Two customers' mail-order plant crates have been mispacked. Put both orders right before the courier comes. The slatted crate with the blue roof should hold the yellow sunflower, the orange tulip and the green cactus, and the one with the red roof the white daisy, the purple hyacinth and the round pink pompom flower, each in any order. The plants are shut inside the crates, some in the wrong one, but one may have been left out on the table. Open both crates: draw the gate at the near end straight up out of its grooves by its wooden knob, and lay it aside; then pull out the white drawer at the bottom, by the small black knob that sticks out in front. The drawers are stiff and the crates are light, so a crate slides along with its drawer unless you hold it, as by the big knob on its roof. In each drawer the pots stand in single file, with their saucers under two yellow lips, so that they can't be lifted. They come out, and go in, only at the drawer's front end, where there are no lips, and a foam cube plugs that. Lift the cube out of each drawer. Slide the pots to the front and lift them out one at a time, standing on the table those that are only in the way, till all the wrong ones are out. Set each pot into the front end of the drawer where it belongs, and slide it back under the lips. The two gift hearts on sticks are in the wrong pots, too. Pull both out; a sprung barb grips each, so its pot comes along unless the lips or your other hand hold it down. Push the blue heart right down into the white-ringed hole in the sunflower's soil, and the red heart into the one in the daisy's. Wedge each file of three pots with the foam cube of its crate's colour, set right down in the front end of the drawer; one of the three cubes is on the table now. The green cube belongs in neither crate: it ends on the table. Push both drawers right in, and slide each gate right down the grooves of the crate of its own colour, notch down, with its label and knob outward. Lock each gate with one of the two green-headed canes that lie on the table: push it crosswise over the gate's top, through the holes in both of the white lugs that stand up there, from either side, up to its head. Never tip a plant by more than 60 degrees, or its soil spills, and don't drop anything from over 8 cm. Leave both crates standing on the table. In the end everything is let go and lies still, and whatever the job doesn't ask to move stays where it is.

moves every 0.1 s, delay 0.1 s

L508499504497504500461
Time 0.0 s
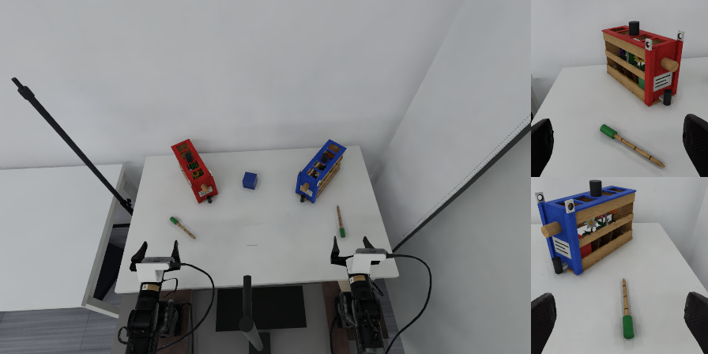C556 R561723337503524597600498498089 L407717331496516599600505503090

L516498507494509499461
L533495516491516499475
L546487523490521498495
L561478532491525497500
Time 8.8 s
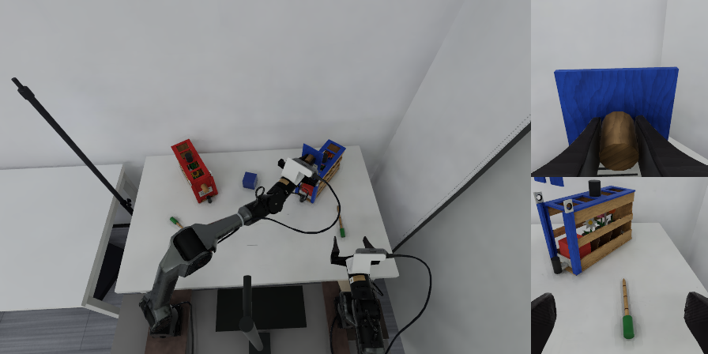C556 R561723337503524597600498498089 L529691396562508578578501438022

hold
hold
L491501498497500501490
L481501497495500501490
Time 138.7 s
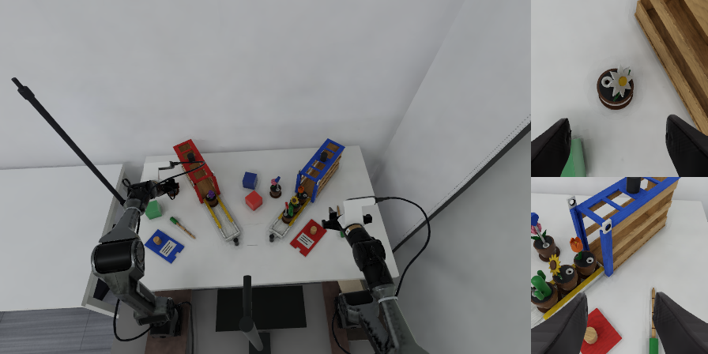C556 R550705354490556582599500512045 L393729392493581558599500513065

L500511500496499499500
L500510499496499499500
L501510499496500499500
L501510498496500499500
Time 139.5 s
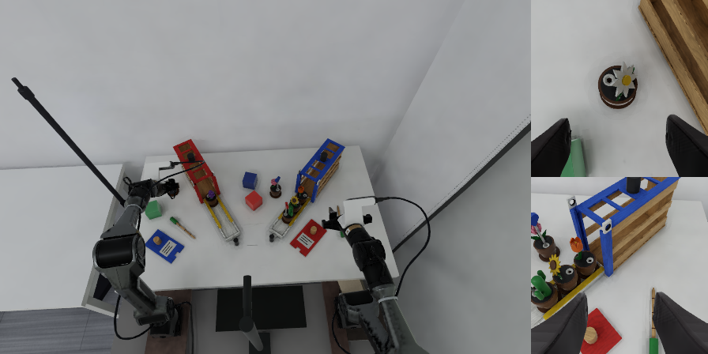C556 R550705354490556582599500512045 L393732392493583555599500514065

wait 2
L501506504
L501513508
L500523516
L498529522
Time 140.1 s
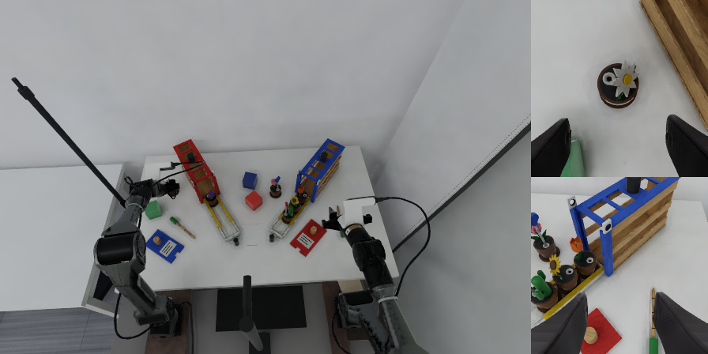C556 R550705354490556582599500512045 L392735393493584554599500514065

L498530525
L499529525
L500521522
L501515518
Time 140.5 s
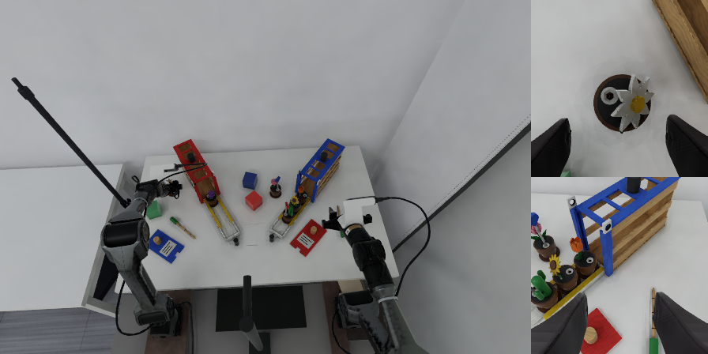C556 R550705354490556582599500512045 L391746400493585553599500514065

L502509515503500500500
L502507514503500500500
L502502510503500500500
L502497507503500500500
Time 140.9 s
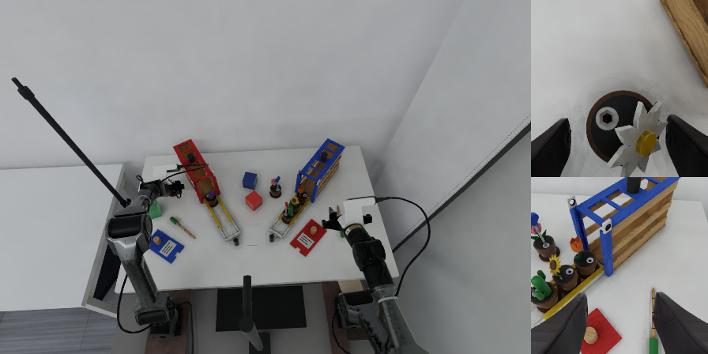C556 R550705354490556582599500512045 L390752403493585552599500514065

L502493504503500500500
L502492504503500499500
L502492504503500499500
L502492504503500500500
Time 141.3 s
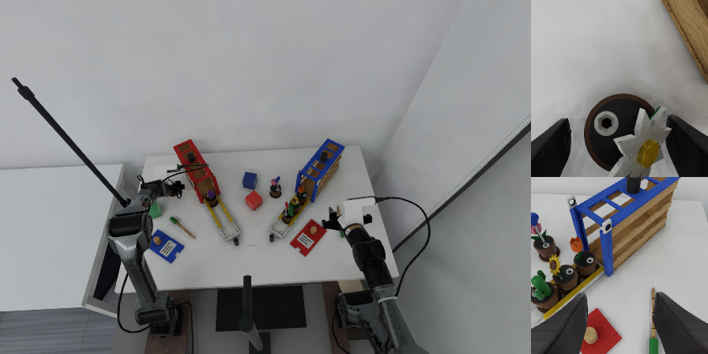C556 R550705354490556582599500512045 L391753404493585553599500514065

L501493503
L501493502
L501494501
L500496500
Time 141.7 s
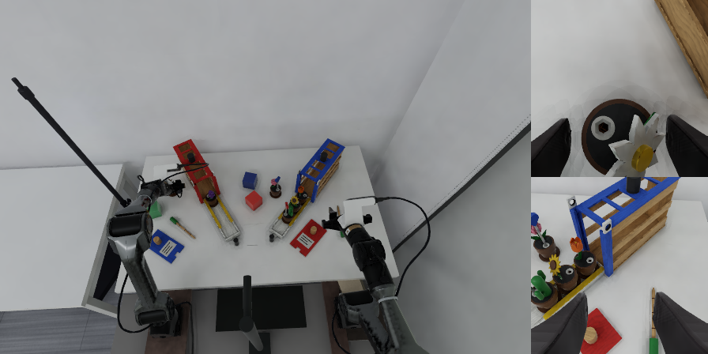C556 R550705354490556582599500512045 L391752405493584554599499514065

L500498500
hold
hold
hold
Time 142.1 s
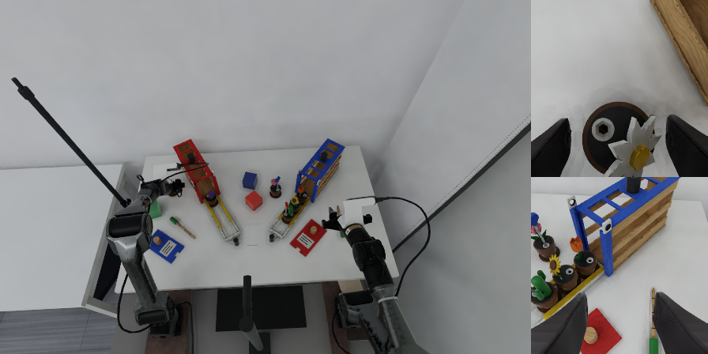C556 R550705354490556582599500512045 L391751405493583555599499514065

L500501499500500500477
L500501499500500500477
L500501499500500500488
hold
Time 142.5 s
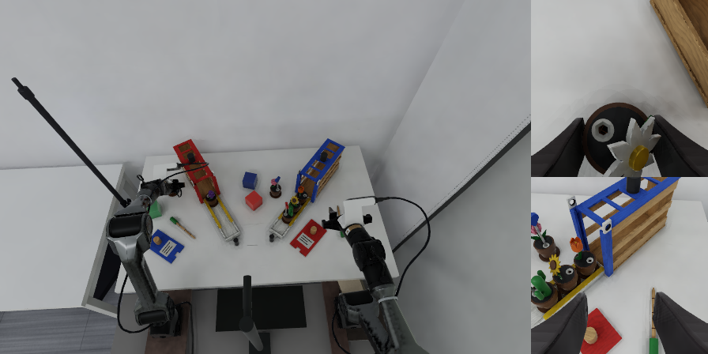C556 R550705354490556582599500512045 L391751405493583555599499514045

hold
hold
L499491499502500500500
L498481499503500500500
L498466499506500501500
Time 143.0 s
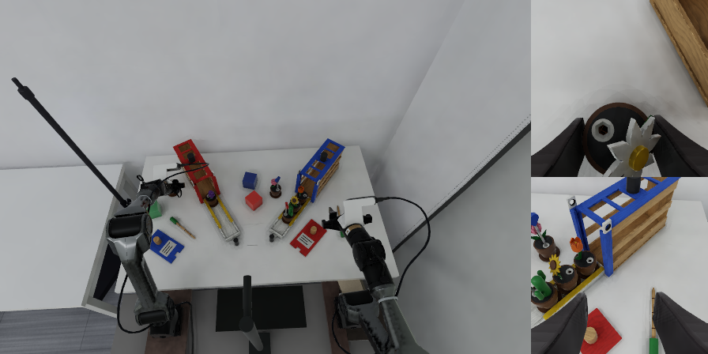C556 R550705354490556582599500512045 L391750405493583556599500514045

L499454499507500500500
L501441492505500499500
L502432485
L505425478
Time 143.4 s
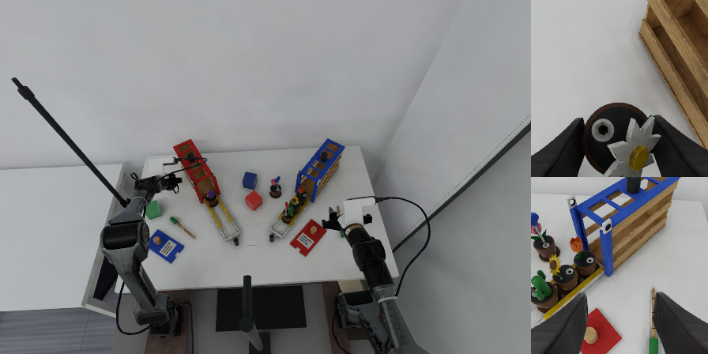C556 R550705354490556582599500512045 L392735403493579561599500512045

L507422474
L518430465499499499500
L528440458498499498500
L544460453497500497500
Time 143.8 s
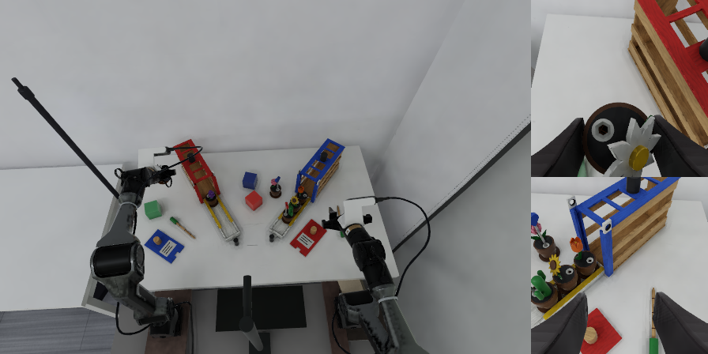C556 R550705354490556582599500512045 L396710394493578562599498513045

L553475452496500497500
L558493449496499496500
L558506447496498496500
L555519449497496496500
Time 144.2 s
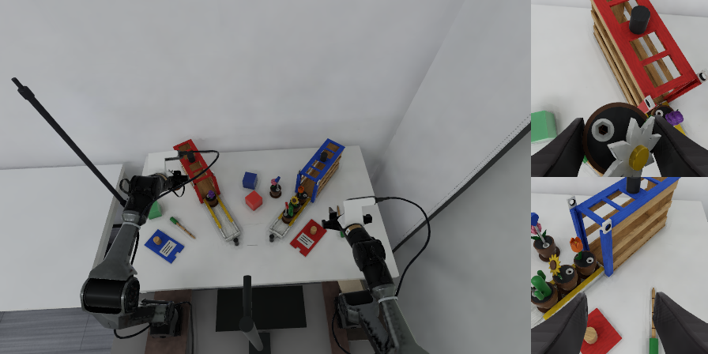C556 R550705354490556582599500512045 L416699377498578562599494511045

L552527453498495496500
L549540466500494497500
L547549478501493498500
L547559490502496500500
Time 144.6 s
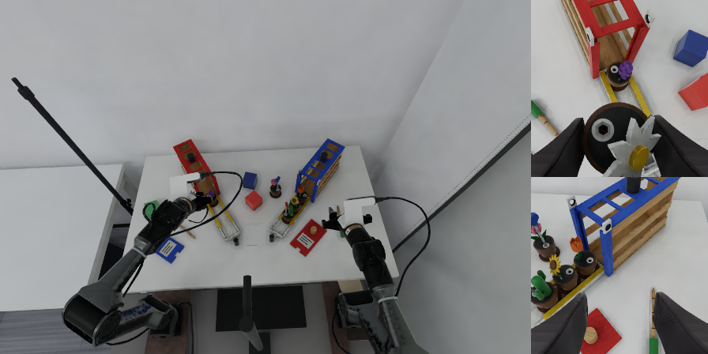C556 R550705354490556582599500512045 L435705361501578563598486515045

L549566497502498501500
L544568498499501502500
L537566495498502504500
L522558497496502507500
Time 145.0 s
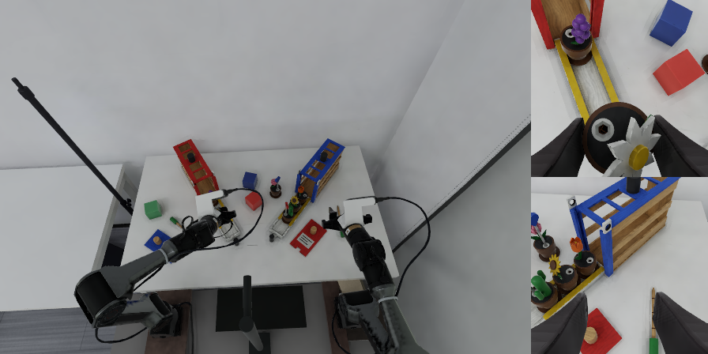C556 R550705354490556582599500512045 L452723358506576564597479516045

L509552499495500511500
L496543504495498513500
L488538506495497515500
L486527506497497513500
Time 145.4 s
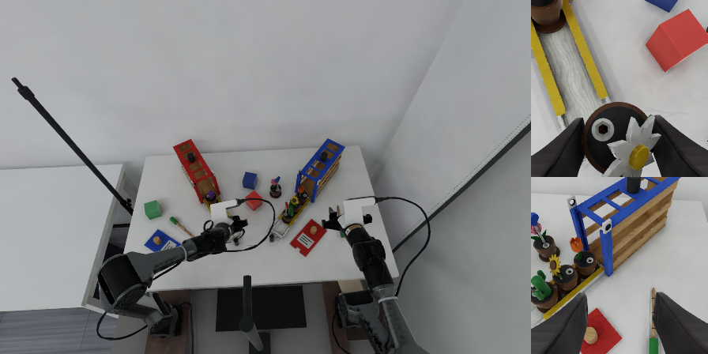C556 R550705354490556582599500512045 L459737357506579560597481515045

L486518505499498511500
L486511506500498510500
L486509506500498510500
L485510505500498510500
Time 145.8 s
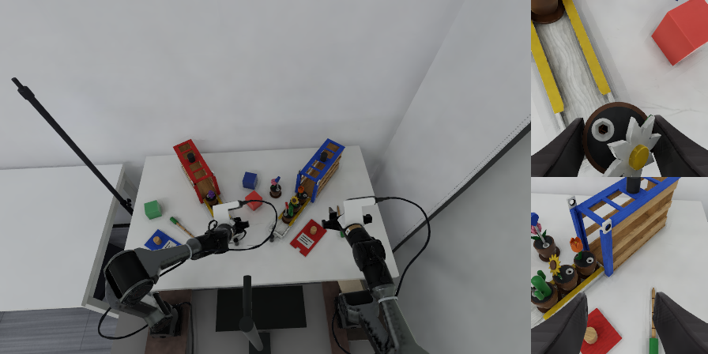C556 R550705354490556582599500512045 L459740357505581559597483515045

L485509505500498510500
L486507505500498509500
L490503503500498506500
L494500502501499503500
